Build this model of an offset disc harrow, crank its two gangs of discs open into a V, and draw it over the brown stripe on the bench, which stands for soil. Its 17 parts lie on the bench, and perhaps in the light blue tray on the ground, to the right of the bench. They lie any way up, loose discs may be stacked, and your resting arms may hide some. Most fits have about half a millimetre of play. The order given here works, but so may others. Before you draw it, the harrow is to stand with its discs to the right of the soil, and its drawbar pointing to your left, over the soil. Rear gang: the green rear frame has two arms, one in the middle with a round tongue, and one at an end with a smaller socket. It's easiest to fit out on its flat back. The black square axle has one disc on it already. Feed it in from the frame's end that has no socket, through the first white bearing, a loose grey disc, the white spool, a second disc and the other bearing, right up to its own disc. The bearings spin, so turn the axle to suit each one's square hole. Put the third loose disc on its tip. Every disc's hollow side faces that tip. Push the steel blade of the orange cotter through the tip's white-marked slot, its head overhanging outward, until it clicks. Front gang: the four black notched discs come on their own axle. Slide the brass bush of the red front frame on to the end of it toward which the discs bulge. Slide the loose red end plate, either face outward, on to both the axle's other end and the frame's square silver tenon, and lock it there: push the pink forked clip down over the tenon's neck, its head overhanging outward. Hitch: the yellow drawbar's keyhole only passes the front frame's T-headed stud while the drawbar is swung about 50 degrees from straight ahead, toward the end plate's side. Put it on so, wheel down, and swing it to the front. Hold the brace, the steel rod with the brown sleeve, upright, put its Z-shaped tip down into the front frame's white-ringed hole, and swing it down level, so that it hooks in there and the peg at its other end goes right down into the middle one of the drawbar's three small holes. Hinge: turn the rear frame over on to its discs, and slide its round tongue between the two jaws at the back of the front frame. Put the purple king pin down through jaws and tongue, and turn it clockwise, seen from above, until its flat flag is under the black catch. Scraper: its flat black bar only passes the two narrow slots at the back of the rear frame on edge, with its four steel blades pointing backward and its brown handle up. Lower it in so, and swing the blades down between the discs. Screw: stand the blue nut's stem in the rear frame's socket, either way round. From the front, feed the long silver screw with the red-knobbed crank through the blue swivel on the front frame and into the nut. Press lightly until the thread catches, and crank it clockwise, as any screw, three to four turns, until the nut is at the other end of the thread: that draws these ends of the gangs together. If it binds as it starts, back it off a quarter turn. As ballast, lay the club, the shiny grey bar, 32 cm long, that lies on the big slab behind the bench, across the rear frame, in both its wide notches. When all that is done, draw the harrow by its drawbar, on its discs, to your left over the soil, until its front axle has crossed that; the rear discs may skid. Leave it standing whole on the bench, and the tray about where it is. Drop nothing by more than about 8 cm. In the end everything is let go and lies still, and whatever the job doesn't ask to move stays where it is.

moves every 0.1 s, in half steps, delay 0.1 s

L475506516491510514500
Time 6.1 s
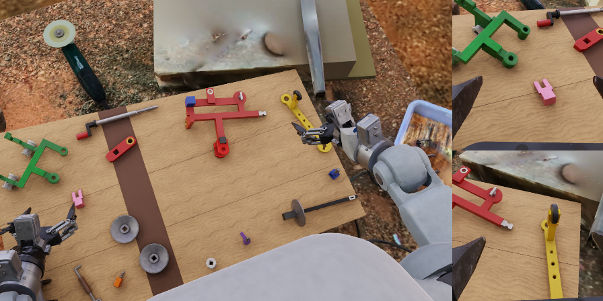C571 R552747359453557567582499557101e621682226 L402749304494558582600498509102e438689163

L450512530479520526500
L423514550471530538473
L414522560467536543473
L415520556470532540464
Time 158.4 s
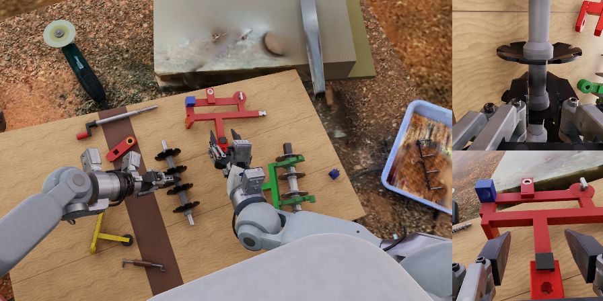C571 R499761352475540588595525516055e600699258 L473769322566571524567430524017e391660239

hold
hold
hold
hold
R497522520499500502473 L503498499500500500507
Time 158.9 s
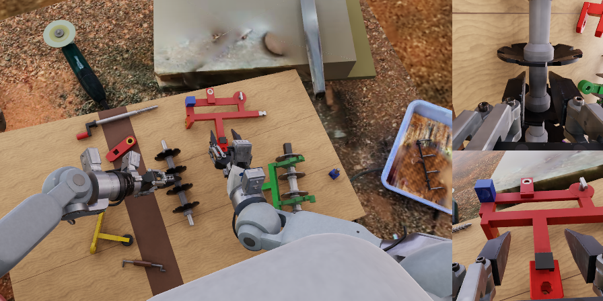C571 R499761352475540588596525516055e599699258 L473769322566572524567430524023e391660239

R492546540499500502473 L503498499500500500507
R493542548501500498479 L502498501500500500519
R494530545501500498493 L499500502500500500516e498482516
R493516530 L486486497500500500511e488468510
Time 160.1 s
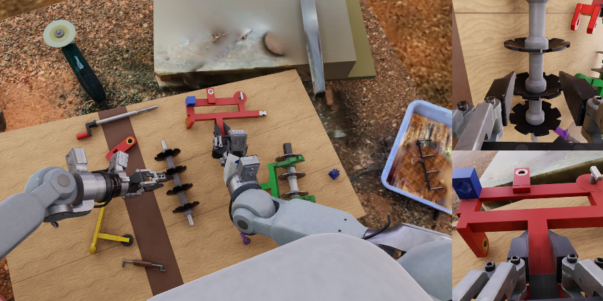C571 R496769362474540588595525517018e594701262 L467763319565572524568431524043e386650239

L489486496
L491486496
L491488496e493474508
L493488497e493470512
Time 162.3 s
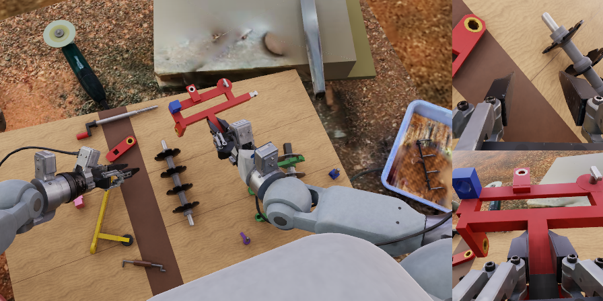C571 R491739346439539569579518559018e619683269 L442763331561564547578461452043e385647238

R476482421512426492490 L427520530547526524500e513536500
R473492417510426491490 L437518526540524519500e515540501
R477496423511428489490 L441516527535518515500
R477496425511428489490 L450512524529514513500
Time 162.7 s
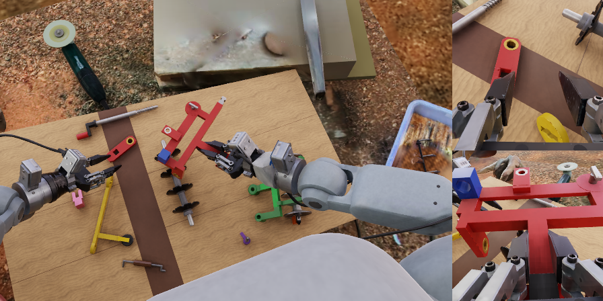C571 R485737327414541530537509593018e628669277 L431765336562556555571490430043e387652239

R479496426511428489490 L454512519525512514500
R478514428512428490490 L472508513514506507500
R477532430510428491490e448530547 L487504506
R481558448507446494490e441546533 L497502503
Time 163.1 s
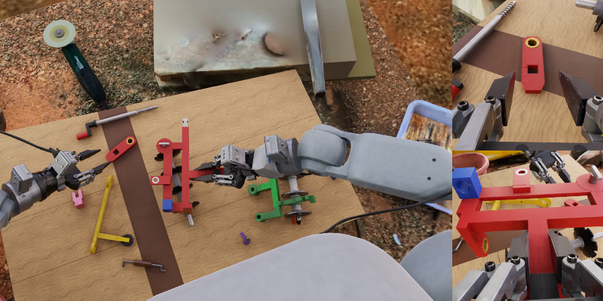C571 R482741308413547484483502599018e624669286 L425767338562553557567501426043e389656240

R485574471506466496490
R494574483503480497490
R495558490501488498490
R497544501 Le500510489
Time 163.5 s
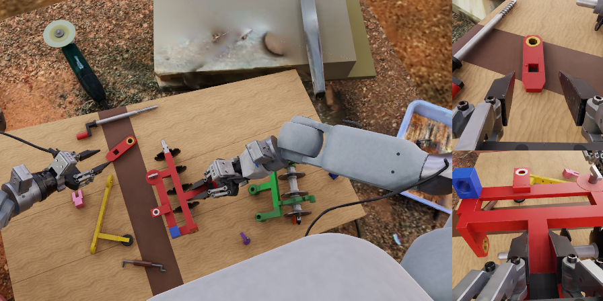C571 R480754304418550470466499594018e615676291 L425767338562553557567501426043e389656240

R499534502 Le500510487
R499518502
R500506500 L494500498
R497498497 L494502498
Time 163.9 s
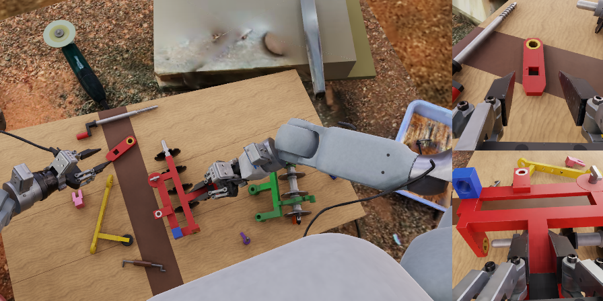C571 R480759304419550470465499594018e612678291 L426767338562553557567501426043e390657239

R497496497 L496502499
R497496497
R497496497
R497496497
R497496497
R499496497
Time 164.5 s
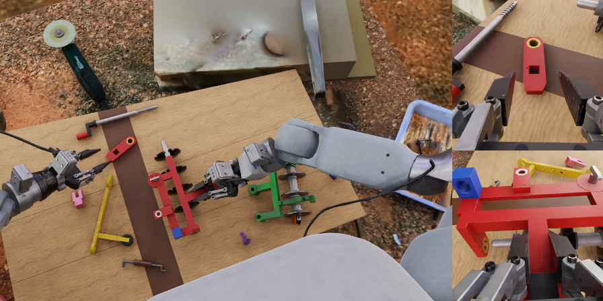C571 R480759304419550470465499594018e612678291 L425767338562553557567501426043e390657239

hold
hold
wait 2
L508516507499500502493
L514530514499500502493
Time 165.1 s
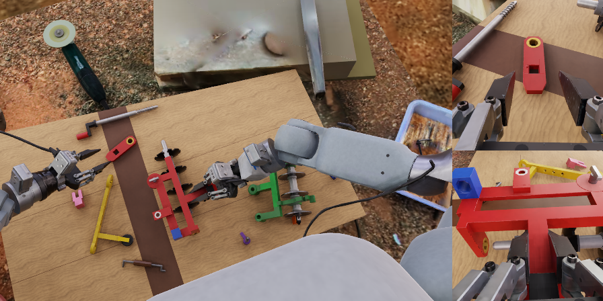C571 R480759304418550470465499594018e612678291 L425768339562554558567502426042e390658240

L522532517500500500495
L512524513
L508516512
L511512511
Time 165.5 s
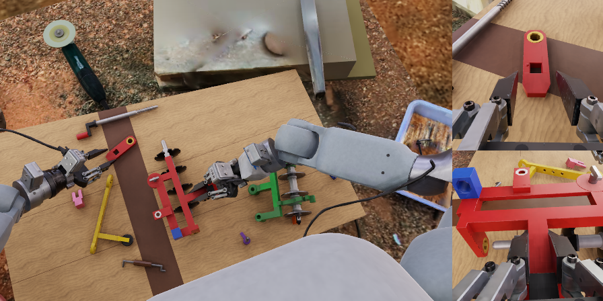C571 R480759304418550470465499594018e612678291 L428773341561554557568502426037e394662243

L514508509
L512508509
L511508511
L510506508e510516497
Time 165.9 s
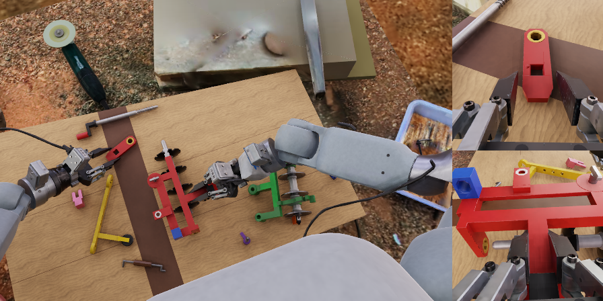C571 R480759304418550470465499594018e612678291 L430776343561554558568502426037e396664245

L509504505e507514494
L506502507
L507500505498502499462
L506500502498502499462
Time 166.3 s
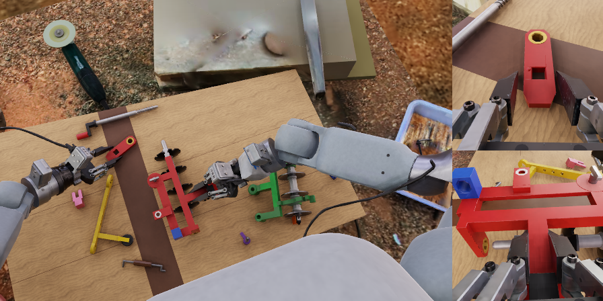C571 R480759304418550470465499594018e612678291 L431776344562554557567501426028e397666245

L501500503500500500473
L500500500500500500473
L500500500500500500473
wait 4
L500478500
L502458501
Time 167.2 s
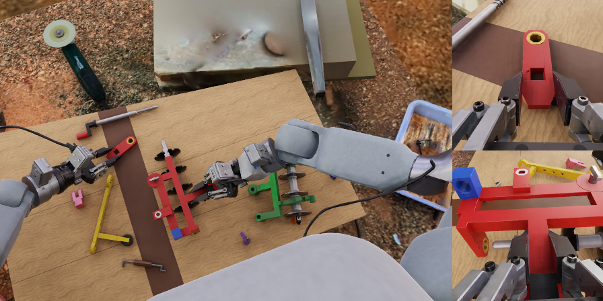C571 R480759304418550470465499594018e612678291 L431776344562554557567501426028e395664244

L507428505504508508490
L519412505505514515490
L531388509510524525490
L541378509511534534490e458414476
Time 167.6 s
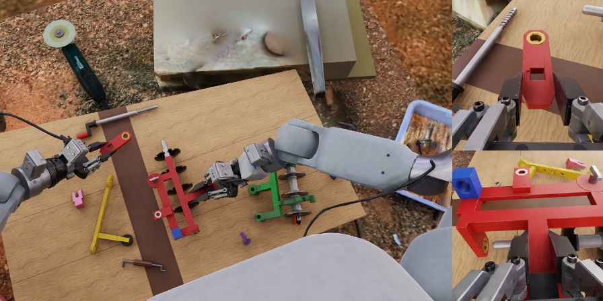C571 R480759304418550470465499594018e612678291 L431761344559561553560511421028e388652241

L548400514512542541490e476430495
L551428517515546546490
L551462513515548551490
L550478510513548550490
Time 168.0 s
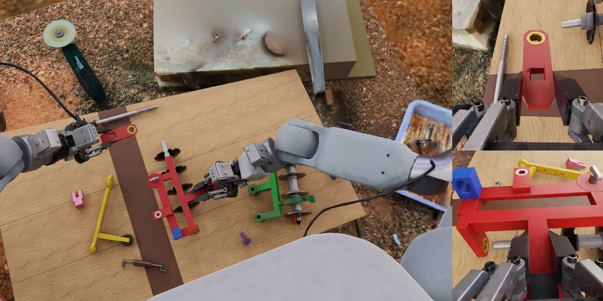C571 R480759304418550470465499594018e612678291 L437748346549576542525534409028e384639242

L550486508513548550490
L546486509513548550490
L547486507513548550490e520474548
L545488506513548552490e525476552
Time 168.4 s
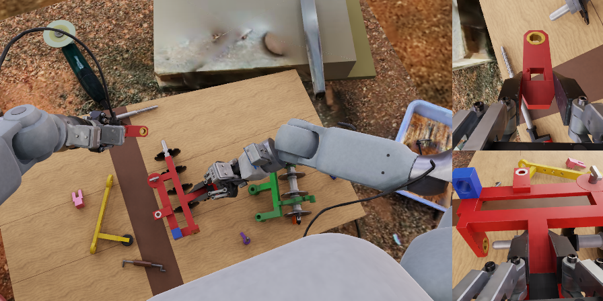C571 R480759304418550470465499594018e612678291 L443747348530588536479543412028e388631253

L547488507512548549490
L547488507511548551490
L540492507513546552490
L544492503513548552490
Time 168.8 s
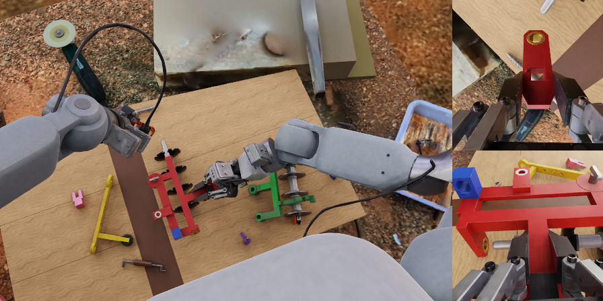C571 R480759304418550470465499594018e612678291 L449745350510592538442536427028e394626264

L538500501511546551490
L537504503511544551490
L532526501509538544490e566508559
L528544500508534537490e561528548
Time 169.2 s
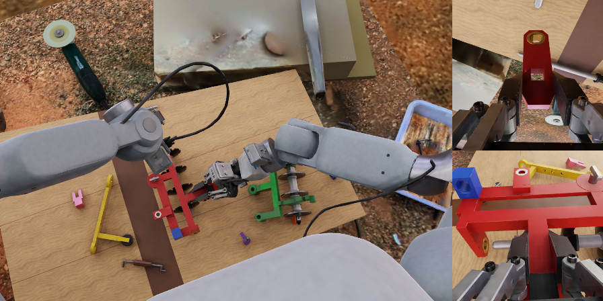C571 R480759304418550470465499594018e612678291 L457746353488587548410512457028e408622278

L515556495504520525490
L508550495503512516490
L498540499501506509490
L500536496e500542496
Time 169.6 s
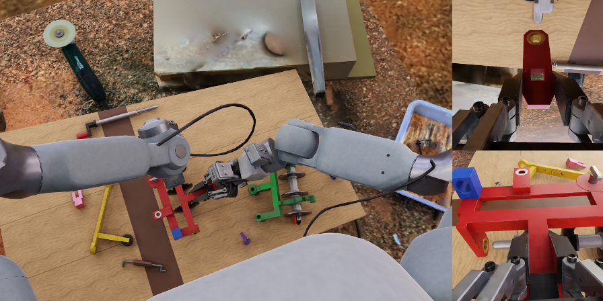C571 R480759304418550470465499594018e612678291 L459756352483584551406501467028e416628284

L498518499e491532490
L500508496
hold
hold
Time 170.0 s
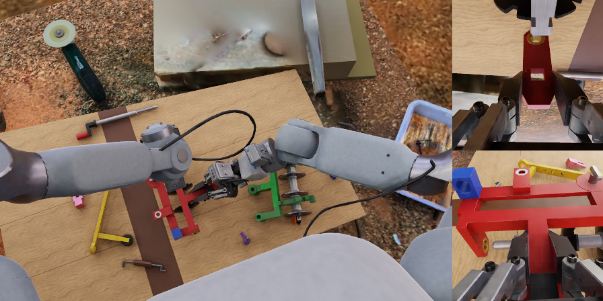C571 R480759304418550470465499594018e612678291 L459758352483584551405500468028e416632283

hold
R499500504 L501498496
R497500507 L504496491
R496498511 L507496486
R493496512 L507498488e487514489
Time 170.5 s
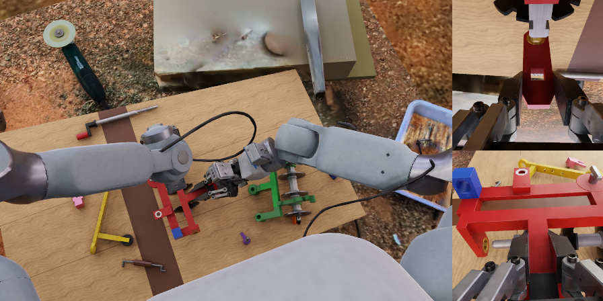C571 R480759304419550470465500594018e612678291 L460758350482584551406500467028e415632283

R493498514 L504498489e485518488
R494500515 L506502483
R494500517 L511502483
R494500517 L509500486
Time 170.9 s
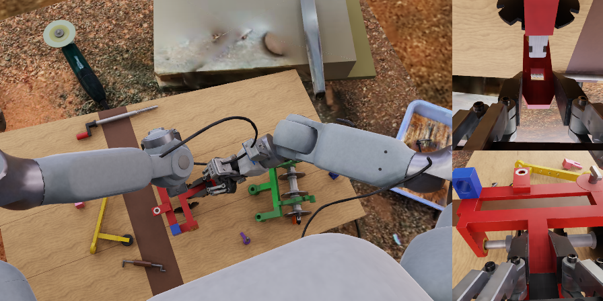C571 R479758307419550470465500594018e610678292 L460758348482584551406500467028e414634282

R492500516 L506500489
R492500516 L502500494e491512490
R493498512 Le491512490
R497498507 L503502497
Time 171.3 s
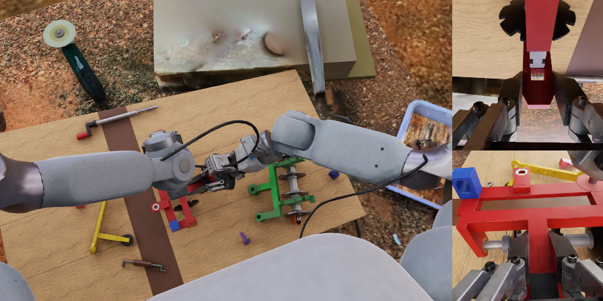C571 R478759309419550470465500594018e609679293 L460758347482584551406500467028e413635281

R497498503 L504498500
R497498503
R497498503
R497498503
R497498503
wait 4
L501500496502500501490
L504498491
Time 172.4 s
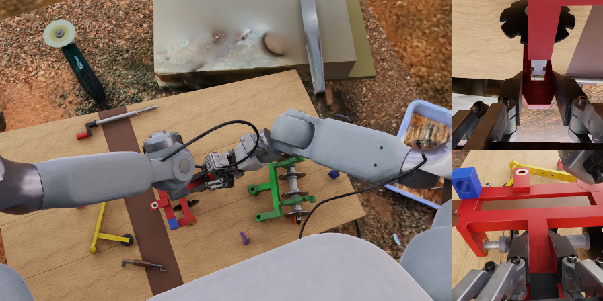C571 R478758309418550470465499594018e609679293 L461757347482584552405500467028e413635281

L504502489
L502504488
L500504489
L500504487e493516491
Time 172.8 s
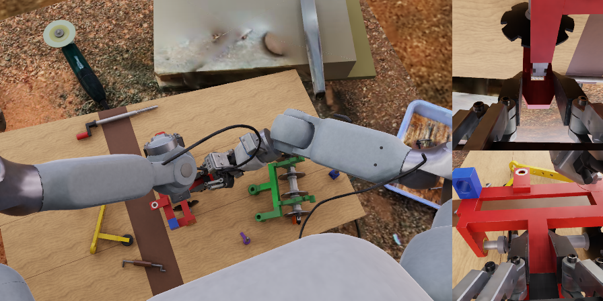C571 R478758309418550470465499594018e609679293 L462757346482584552405500467028e412636280

L502504488e491518490
L505504487
L506504489
R503502503 L508504490
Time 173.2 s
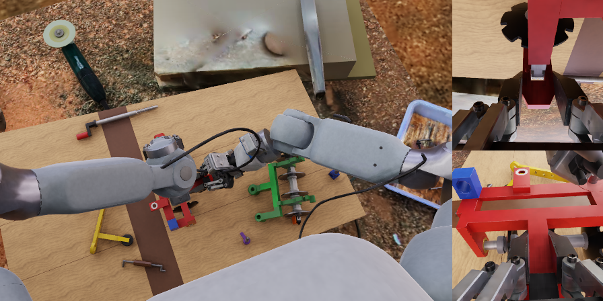C571 R478758309418549470465499594018e609679293 L461757345482583552406500467028e411637279

R503502503 L507504492
R503502503 L507504492
R503502503 L507504492
R503502503 L507504492
R501502503 L507504492
R501502503 L507504492
L507504494
R500502504 L507504494
R500500504 L507504494
R500500504 L507504494
R500500504 L507504494
R500500504 L505504493
R500500504 L505504493
R500500504 L505504493
R500500504 L507504494
R500500504 L507504494
R500500504 L507504494
R500500504 L508504495
L502504501
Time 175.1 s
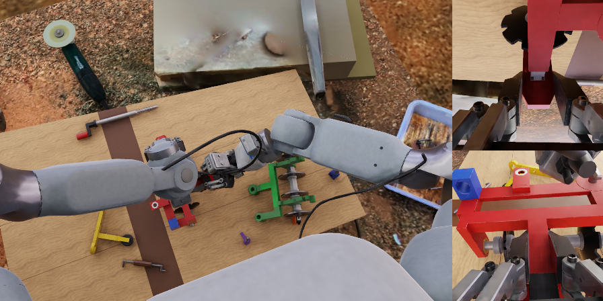C571 R478758310418550470466499594018e609679293 L463757343483584552405500468028e411638279

R498500495 L497504503
R498500495 L497504503
R498500495 L496504505e498514495
R498498495 L496502505e496514492
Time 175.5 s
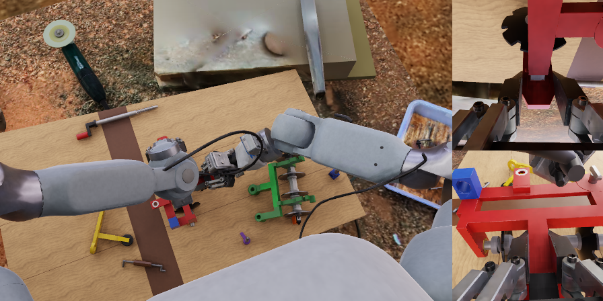C571 R478759310418550471466499594018e609679293 L463758343483584552405500468028e411638279

R498498495 L496500505
R498498493 L495498502
R498498493 L495496502
R498498493 L492496504
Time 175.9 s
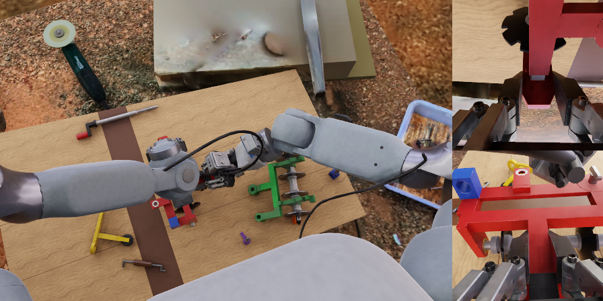C571 R478759310418550471466499594018e609679293 L463758343483584551405500468028e411639278

R498498495 L492496504
R498498495 L492498505
R498500495 L493498506
R498500495 L493498506
R498500495 L493498506
R498500495 L493498506
R498500495 L493498506
R500500496 L494498504
L497498503
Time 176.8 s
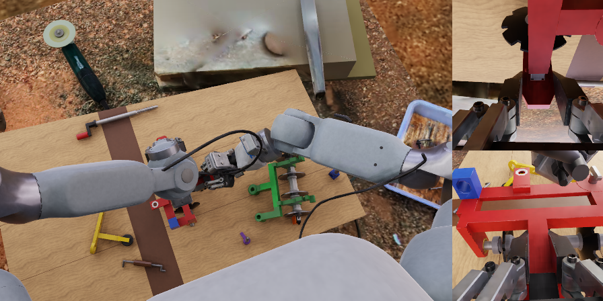C571 R478758310418550470465499594018e609679293 L463758343483584551405500468028e411639278

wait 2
R499500504 L501498498
R496500509 L502498494
R496500511 L504498495
R496500516 L506500496
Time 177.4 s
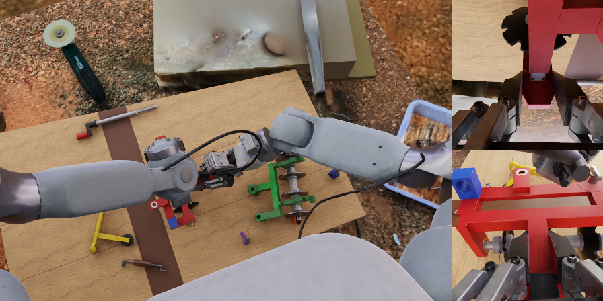C571 R477758310418549470465499594018e608679294 L462757343482584552406500467028e411639278

R497500518 L505500498
R498500516 L505500498
R500500513 L505500498
R499500508 L505500498e498510495
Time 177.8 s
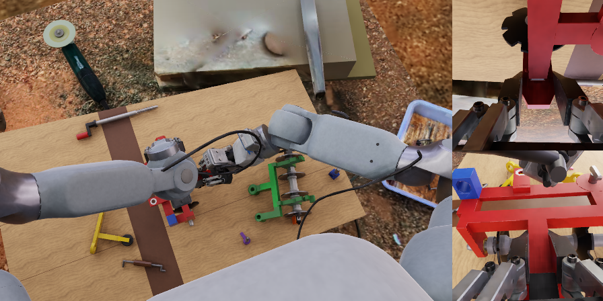C571 R477758312419549470465499594018e607679294 L462757343482584552406500467028e410639278

R500500506 L505500498e498510495
R500502506 L506500496
R502502507 L506500496
R502502505 L506500496
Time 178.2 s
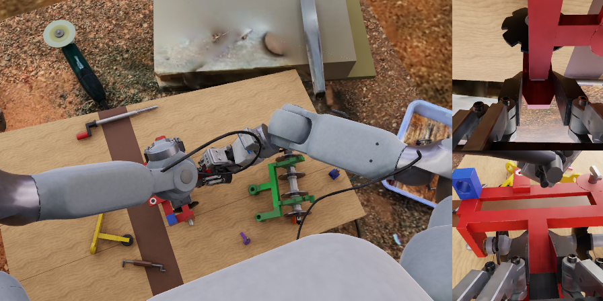C571 R477758312418549470465499594018e607679295 L462757343482584552406500467028e410640277

R502500505 L505500498
R502502505 L507500498
R502502505 L504500500
R502502505 L504500500
R502502505 L504500500
R502502505 L504500500
R502500505 L504500500
R502500505 L504500500
R500500504
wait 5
L503500499502500501514
L503500499502500501511
L501502496500500500509
R499498497 L493504497
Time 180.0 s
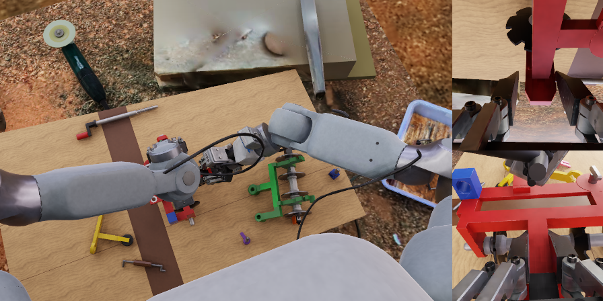C571 R477759313419550470465500594018e607679295 L464757343483583553405501468037e410640278

L493504497
L490504498
L490504498
L493488489
L498474478
L499458474498498495500
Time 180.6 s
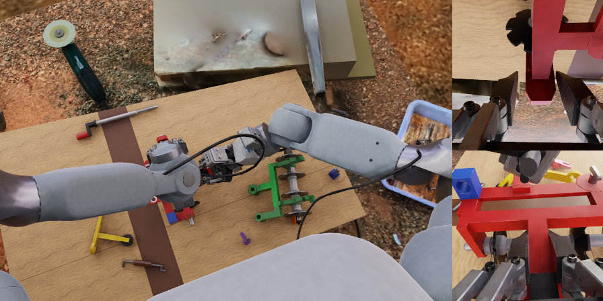C571 R477758313419550470465499594018e607679295 L464754341483583553405501468037e408639276

L498454471495496490500
L482446474486490469500
L471444474477488449500
L452452486478480438505
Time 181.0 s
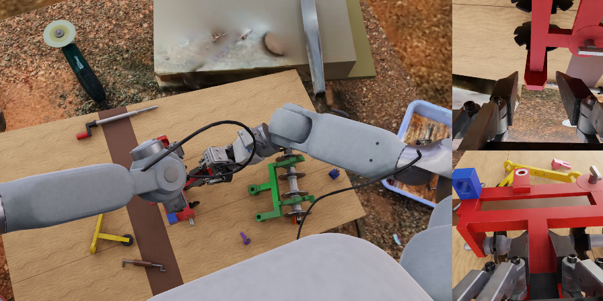C571 R477758313419550470465499594018e607679295 L463745334500591542409518462037e397634265

L455470483479476437505
L450490479479470437510e442516382
L448500480479468437508e458526395
L445508477478466438510
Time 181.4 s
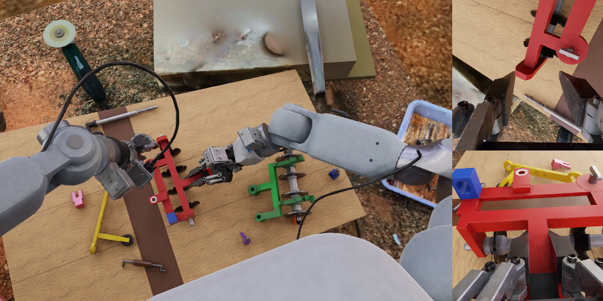C571 R477758313418550470465499594018e607679295 L459740329539587531434550443047e383633242

L442508478479462441506
L440508478481458442506
L441510476481456444500
L440512473479452447500
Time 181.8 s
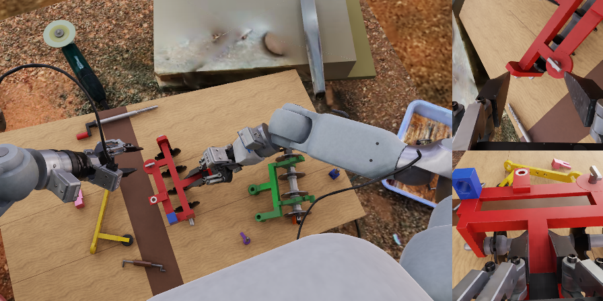C571 R477758313419550470465499594018e607679295 L452739325565567535478561423055e380637227

L442512472481450448500
L443514470481446452500e499524429
L444516466480444456500e499522427
L448510468481440459500
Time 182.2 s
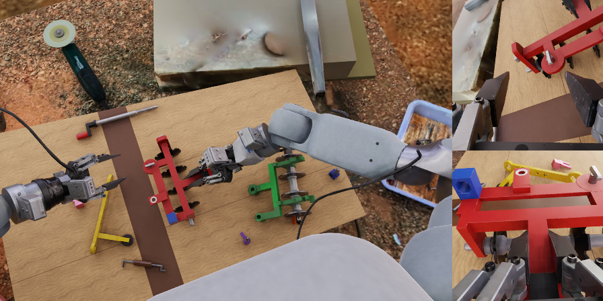C571 R477758313419550470465499594018e607679295 L442738321570547554530549418055e379640215

L453510465482440461500
L458510463481438465500
L460512459480438467500
L463510456479436471500
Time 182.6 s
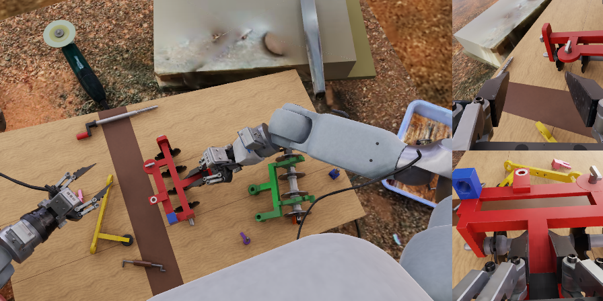C571 R477758313419550470465499594018e607679295 L432738317550538578575526439055e379639203

L463512456478434475500
L469508458476434478500e506484451
L470510459475436482500e506488462
L469512463476434485500
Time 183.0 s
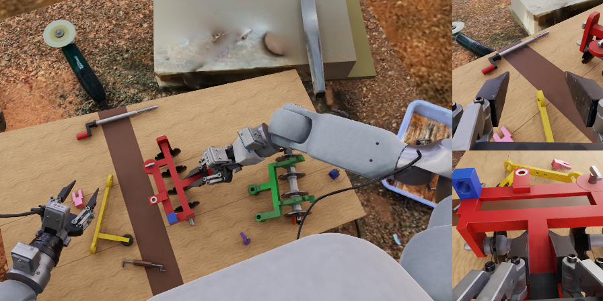C571 R477758313419550470465499594018e607679295 L423740312518545587597508475055e380637195

L467520462475434486500
L476554467478442492500
L480584473479450494500
L483596477482464496500
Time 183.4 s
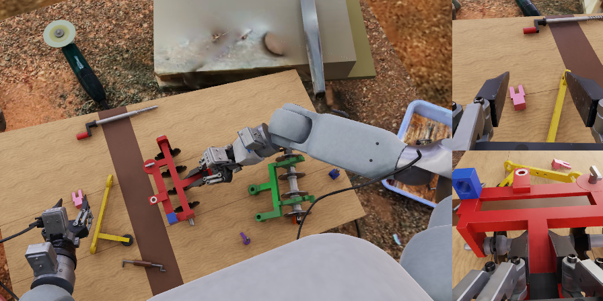C571 R477758313419550470465499594018e607679295 L415750305480561577597500525055e381642197

L477586483487474500500
L478568485491482501500e516552514
L483552487493486502500e515540506
L485530490495492502500
